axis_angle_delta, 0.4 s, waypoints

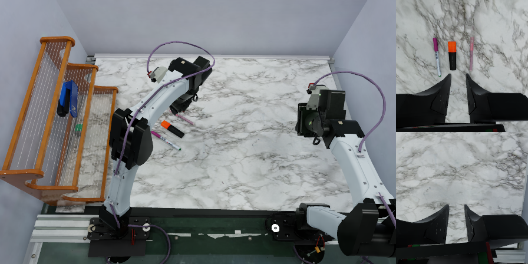R 298 -309 153, 65 1 -76, 2 -100 0, 33. L 387 120 135, 30 43 -85, 83 -56 2, 29. Camera -165 39 951, 49 0 -87, 0 -100 0

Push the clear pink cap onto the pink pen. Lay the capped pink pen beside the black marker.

done
